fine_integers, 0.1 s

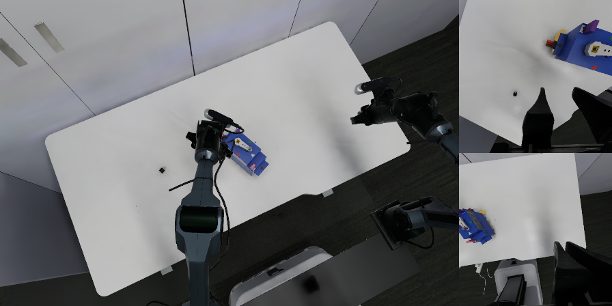R 300 -343 277, 31 -5 -95, -11 -99 2, 16. L 423 96 155, 7 0 -100, -76 -65 -6, 52. Camera 132 192 1229, 23 -13 -96, -43 -90 2
29957,-34281,27733,30650,-1597,4871,1610,42291,9610,15452,-28159,13072,-1011,5186

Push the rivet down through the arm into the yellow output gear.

29963,-34274,27739,30652,-1597,4875,1713,43019,11569,14736,-29796,9898,-1114,5248
